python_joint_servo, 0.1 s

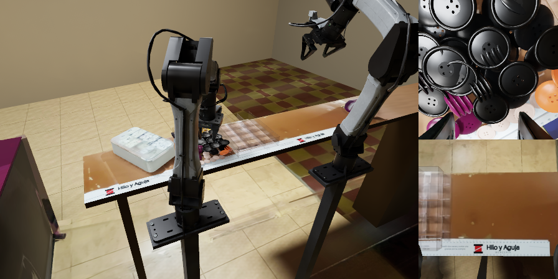R joints -13 76 99 -84 -7 -11, 272 -315 322, 49 2 -87, 0 -100 -2, 98. L joints -33 99 69 -54 -2 5, 279 101 74, 10 -3 -99, -61 -79 -4, 48. Camera -449 403 578, 77 -33 -55, -39 -92 0
right.servo_j([-0.223, 1.329, 1.728, -1.472, -0.124, -0.186])
right.gripper.move(0.098)
left.servo_j([-0.570, 1.733, 1.204, -0.942, -0.028, 0.093])
left.gripper.move(0.048)

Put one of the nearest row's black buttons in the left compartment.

left.servo_j([-0.562, 1.735, 1.182, -0.950, -0.005, 0.109])
